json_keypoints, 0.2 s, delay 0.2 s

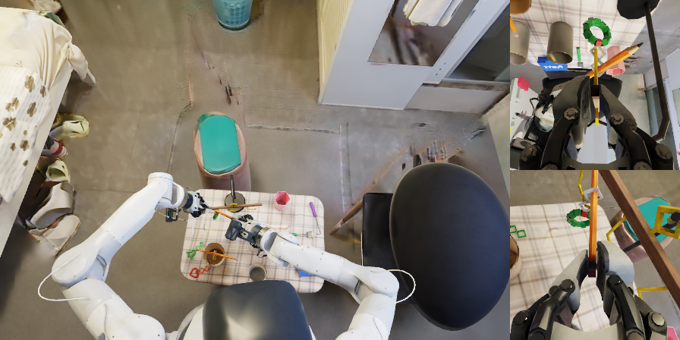R 432 94 208, 48 77 -42, 86 -34 38, 7. L 455 198 246, 8 -50 -87, 99 15 0, 8. Camera 77 6 1433, 42 2 -91, 7 -100 2
{"right": {"points": [373.6, 2.1, 258.7, 420.1, 98.6, 202.9, 443.4, 89.5, 213.1]}, "left": {"points": [445.3, 257.6, 349.9, 468.2, 200.3, 246.0, 441.0, 196.0, 246.0]}}

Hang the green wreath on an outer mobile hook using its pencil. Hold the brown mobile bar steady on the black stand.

{"right": {"points": [371.6, 3.8, 250.5, 420.9, 98.9, 195.5, 438.1, 92.2, 203.0]}, "left": {"points": [445.4, 257.6, 349.9, 464.5, 199.7, 246.0, 444.7, 196.6, 246.1]}}
